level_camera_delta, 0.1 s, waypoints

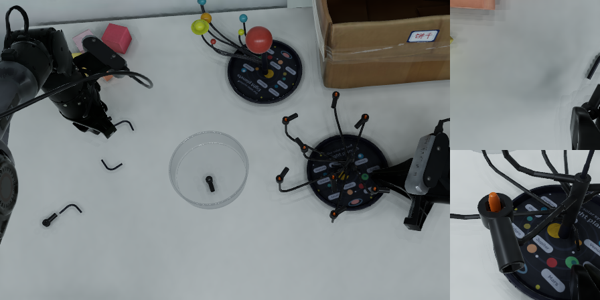R 144 868 332, -79 52 33, 38 0 92, 0. L -301 848 436, 3 100 2, 73 -1 -69, 9. Camera 884, -10 91 41, 99 11 0

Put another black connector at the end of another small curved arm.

R502505497499500498500 L496497499499499500491
